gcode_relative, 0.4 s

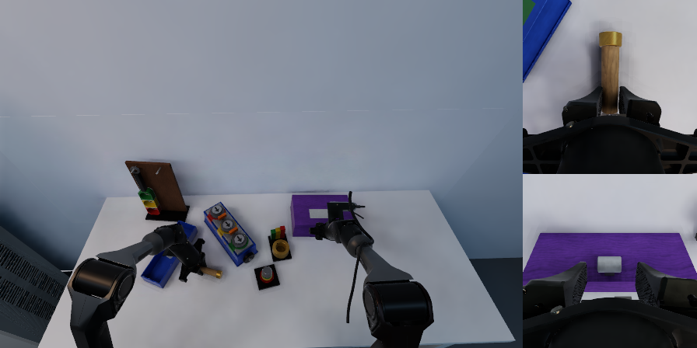R 403 -292 99, 49 -2 -87, 3 100 0, 49. L 314 144 20, -6 -26 -96, -95 30 -2, 20. Camera -60 -53 916, 67 -2 -74, -3 -100 0

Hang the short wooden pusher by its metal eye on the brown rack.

T1 G91 G1 X-1.4 Y73.0 Z30.7 A8.2 B4.4 C-9.3 S50.1
T2 G91 G1 X9.1 Y-20.5 Z38.2 A4.5 B-18.6 C-16.9 S7.5
